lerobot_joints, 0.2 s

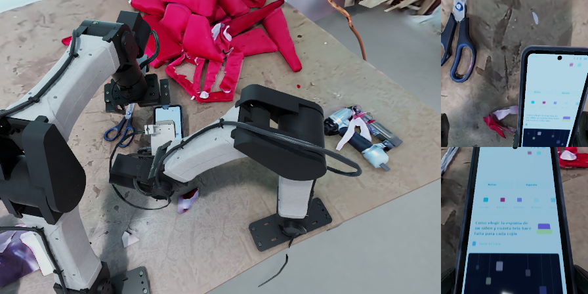R joints 61 99 51 -23 52 66, 276 -7 75, 79 -21 -58, -25 -97 2, 81. L joints -32 112 105 -71 -4 -19, 363 19 160, 20 -5 -98, -22 -98 1, 98. Camera -123 0 709, 48 -18 -86, -36 -93 0
{"right_j1.pos": 60.8, "right_j2.pos": 99.4, "right_j3.pos": 51.4, "right_j4.pos": -23.4, "right_j5.pos": 52.1, "right_j6.pos": 65.9, "right_grip.pos": 83, "left_j1.pos": -31.9, "left_j2.pos": 112.2, "left_j3.pos": 104.9, "left_j4.pos": -71.1, "left_j5.pos": -3.9, "left_j6.pos": -18.9, "left_grip.pos": 100}

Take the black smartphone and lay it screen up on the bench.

{"right_j1.pos": 61.9, "right_j2.pos": 99.7, "right_j3.pos": 49.5, "right_j4.pos": -11.3, "right_j5.pos": 55.7, "right_j6.pos": 55.7, "right_grip.pos": 41, "left_j1.pos": -34.6, "left_j2.pos": 115.5, "left_j3.pos": 108.7, "left_j4.pos": -73.1, "left_j5.pos": -4.6, "left_j6.pos": -23.6, "left_grip.pos": 100}
